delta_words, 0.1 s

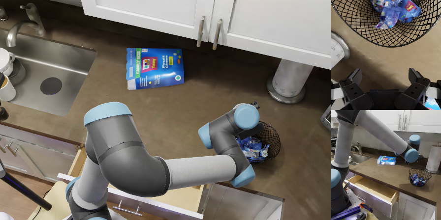R 278 1207 700, 10 83 54, -89 32 -33, 85. Camera 1371, 0 86 51, 100 0 0

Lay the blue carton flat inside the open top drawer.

R left 20 down 11 away 117 tipnear 3 cw 5 tipleft 7 open 1
